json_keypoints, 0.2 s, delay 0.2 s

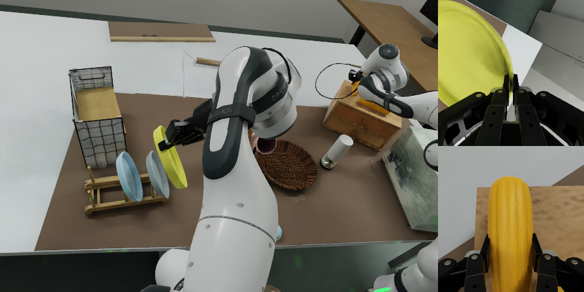R 859 -435 231, 49 -35 -80, -57 -82 1, 45. L 264 500 416, -5 72 -69, -41 61 67, 7. Camera -212 522 966, 64 -21 -74, -11 -98 18
{"right": {"points": [799.7, -393.6, 326.9, 877.2, -408.2, 230.7, 840.2, -461.9, 231.2]}, "left": {"points": [269.5, 413.6, 499.0, 258.0, 508.7, 425.6, 269.3, 492.1, 407.3]}}

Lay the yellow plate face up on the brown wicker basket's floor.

{"right": {"points": [806.1, -398.5, 302.0, 871.1, -427.2, 204.4, 856.7, -448.7, 204.5]}, "left": {"points": [265.8, 362.2, 483.0, 253.6, 450.9, 402.5, 264.4, 438.9, 390.2]}}
